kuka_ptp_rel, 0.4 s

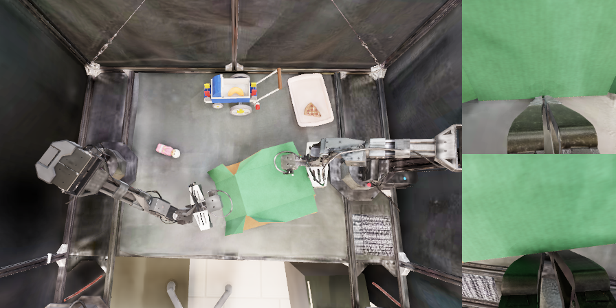R joints -6 -21 50 11 68 -12, -15 -281 85, -19 -12 -97, 98 1 -20, 0. L joints -29 16 34 71 29 -109, -120 53 16, 18 -61 -77, -95 -30 1, 0. Camera -144 -1 987, 21 1 -98, 2 -100 -1

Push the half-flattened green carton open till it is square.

R: PTP_REL {A1 1.82, A2 2.33, A3 -2.91, A4 1.54, A5 -2.89, A6 1.49}
L: PTP_REL {A1 -0.01, A2 -0.10, A3 0.39, A4 0.44, A5 -0.10, A6 -0.50}
